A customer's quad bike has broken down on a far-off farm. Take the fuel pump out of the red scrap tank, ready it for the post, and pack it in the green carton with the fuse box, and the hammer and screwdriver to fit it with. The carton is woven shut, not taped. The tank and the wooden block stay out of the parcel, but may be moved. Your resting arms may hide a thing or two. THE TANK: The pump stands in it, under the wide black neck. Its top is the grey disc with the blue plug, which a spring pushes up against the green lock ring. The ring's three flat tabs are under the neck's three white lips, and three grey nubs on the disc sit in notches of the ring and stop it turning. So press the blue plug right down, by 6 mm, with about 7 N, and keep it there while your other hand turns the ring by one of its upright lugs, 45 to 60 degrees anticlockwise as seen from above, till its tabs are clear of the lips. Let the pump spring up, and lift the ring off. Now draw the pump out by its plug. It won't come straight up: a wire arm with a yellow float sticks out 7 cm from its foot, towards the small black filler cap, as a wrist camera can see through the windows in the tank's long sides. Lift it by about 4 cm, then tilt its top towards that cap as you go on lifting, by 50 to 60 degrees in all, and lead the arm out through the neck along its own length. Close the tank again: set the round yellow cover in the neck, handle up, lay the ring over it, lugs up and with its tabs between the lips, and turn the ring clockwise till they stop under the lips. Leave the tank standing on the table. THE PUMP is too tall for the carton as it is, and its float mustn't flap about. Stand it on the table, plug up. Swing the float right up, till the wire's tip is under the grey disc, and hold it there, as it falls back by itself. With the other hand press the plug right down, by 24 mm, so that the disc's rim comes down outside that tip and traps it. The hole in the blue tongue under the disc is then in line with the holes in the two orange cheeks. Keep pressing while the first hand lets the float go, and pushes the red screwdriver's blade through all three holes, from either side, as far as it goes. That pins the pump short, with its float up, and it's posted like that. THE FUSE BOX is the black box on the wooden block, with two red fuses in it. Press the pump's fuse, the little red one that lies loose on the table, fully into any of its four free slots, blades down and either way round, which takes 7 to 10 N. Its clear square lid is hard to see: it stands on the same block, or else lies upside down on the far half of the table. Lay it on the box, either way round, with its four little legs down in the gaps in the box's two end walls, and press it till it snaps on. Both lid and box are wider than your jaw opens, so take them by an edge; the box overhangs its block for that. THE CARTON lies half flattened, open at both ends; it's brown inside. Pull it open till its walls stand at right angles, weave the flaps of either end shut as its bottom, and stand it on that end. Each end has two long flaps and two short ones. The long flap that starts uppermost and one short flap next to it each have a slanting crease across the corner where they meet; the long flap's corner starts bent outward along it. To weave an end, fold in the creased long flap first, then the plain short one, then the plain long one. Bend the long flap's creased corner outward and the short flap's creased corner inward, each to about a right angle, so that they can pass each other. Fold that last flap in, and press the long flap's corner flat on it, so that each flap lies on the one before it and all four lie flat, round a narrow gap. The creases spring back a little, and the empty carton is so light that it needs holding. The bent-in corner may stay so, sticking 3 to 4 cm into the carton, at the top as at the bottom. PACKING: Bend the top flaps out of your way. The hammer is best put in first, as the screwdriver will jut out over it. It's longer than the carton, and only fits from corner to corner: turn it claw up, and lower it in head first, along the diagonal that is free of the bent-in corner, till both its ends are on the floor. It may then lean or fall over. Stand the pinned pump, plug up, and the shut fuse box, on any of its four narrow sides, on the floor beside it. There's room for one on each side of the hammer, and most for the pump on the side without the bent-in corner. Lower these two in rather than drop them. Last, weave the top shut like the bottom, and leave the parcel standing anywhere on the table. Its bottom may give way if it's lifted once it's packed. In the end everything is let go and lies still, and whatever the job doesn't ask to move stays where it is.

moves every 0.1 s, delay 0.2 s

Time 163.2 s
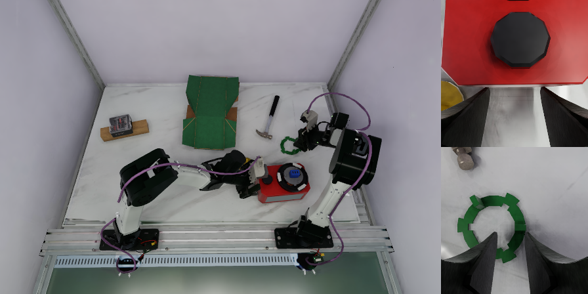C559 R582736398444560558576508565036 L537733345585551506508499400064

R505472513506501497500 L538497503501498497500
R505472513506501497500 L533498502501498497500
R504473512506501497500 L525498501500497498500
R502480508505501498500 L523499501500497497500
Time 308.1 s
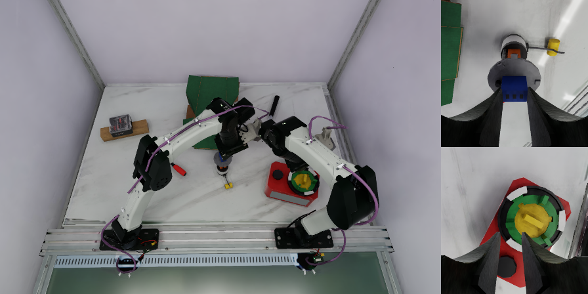C559 R572702351570570515520501402028 L505710366521598504531498405030

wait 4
L501494501
L501488501
L500483501500499500490
L500478501
R498499500486490508500 L498483503499487501490
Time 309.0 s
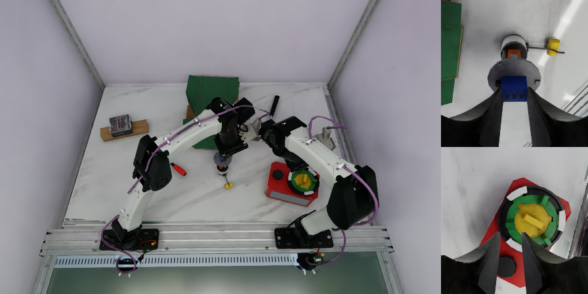C559 R572702351570570515520501402028 L505709366521598505531498405030

R496498501472480515500 L495493504498476502490
R491496503462470523505 L492503505496465504490
R485498504459463529505 L490508508496459504490
R476502503460455534507 L490507510497455504490
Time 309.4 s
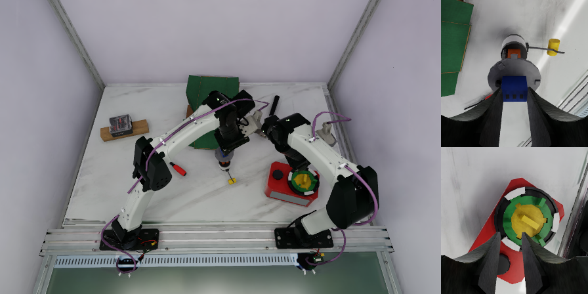C559 R573700351566574511528489405029 L505702366524597508539498408030

R471502503463451538500 L492505511499453503490
R468501505469448541505 L492504511499453502490
R466500507474447543500 L493504511500452502490
R464501507481445545505 L493505511500452502490
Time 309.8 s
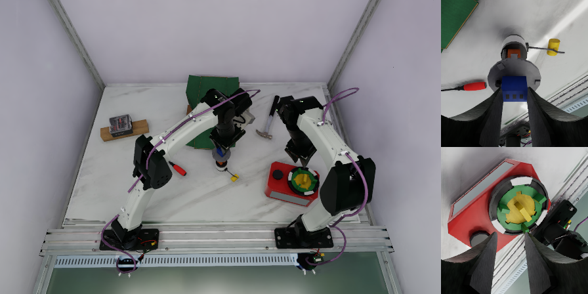C559 R570699353543590497564468430036 L502702368518598513571496429030

R462501508486445546500 L492505511500452502490
R460502510492445548505 L492505511500454502490
R458503513498446549500 L492505511500456502490
R456505516504447550505 L492506510500457503490
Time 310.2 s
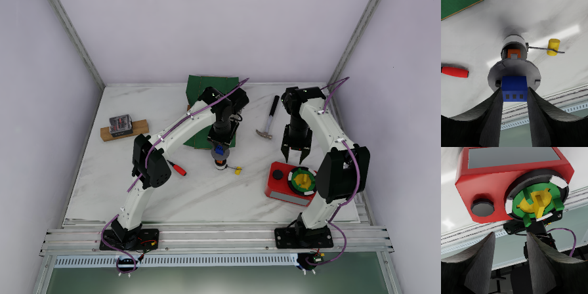C559 R563700355512599488596486477041 L500702370511598518593496464030

R454507519510448551500 L492506510500458503490
R451509524517450553500 L493510508500468503490
R449512527522452554500 L494513507500477503490
R446515529527455554500 L495516506500486504490
